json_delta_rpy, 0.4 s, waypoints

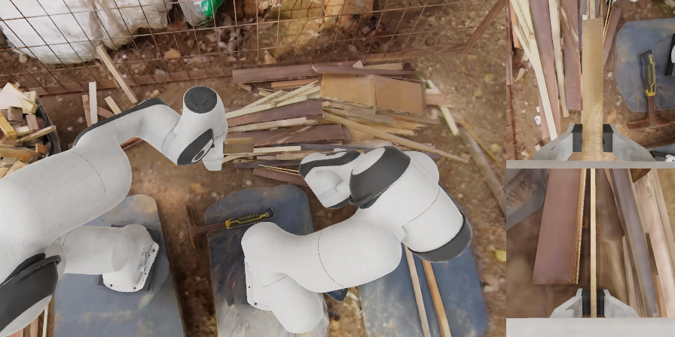R 334 -439 15, 15 9 -98, 99 -3 15, 4. L 344 -26 257, 0 1 -100, -99 -16 0, 20. Camera 80 -170 1098, 22 3 -97, 12 -99 0

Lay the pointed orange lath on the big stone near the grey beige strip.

{"right": {"position": {"x": 1.8, "y": -14.9, "z": 25.0}, "rotation": {"roll": 0.4, "pitch": -0.4, "yaw": 0.3}, "grip": 0.00}, "left": {"position": {"x": 0.4, "y": -0.2, "z": 0.3}, "rotation": {"roll": 0.0, "pitch": -0.1, "yaw": -0.1}, "grip": 0.00}}
